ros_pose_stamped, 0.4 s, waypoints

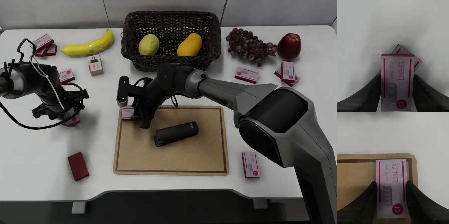R 342 97 28, 2 50 -86, 100 -1 2, 36. L 339 285 31, 13 4 -99, 43 -90 2, 36. Camera 2 -2 699, 45 1 -89, 1 -100 -1
right_pose: {position: {x: 0.3418, y: 0.0973, z: 0.0281}, orientation: {x: -0.683, y: -0.682, z: -0.191, w: 0.177}}
right_gripper: {position: 0.0358}
left_pose: {position: {x: 0.3389, y: 0.2851, z: 0.0311}, orientation: {x: -0.973, y: -0.219, z: -0.070, w: 0.005}}
left_gripper: {position: 0.0363}

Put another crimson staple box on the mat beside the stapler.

right_pose: {position: {x: 0.3418, y: 0.0998, z: 0.0232}, orientation: {x: -0.686, y: -0.678, z: -0.194, w: 0.178}}
right_gripper: {position: 0.0272}
left_pose: {position: {x: 0.3378, y: 0.2868, z: 0.0252}, orientation: {x: -0.974, y: -0.217, z: -0.064, w: 0.011}}
left_gripper: {position: 0.0247}
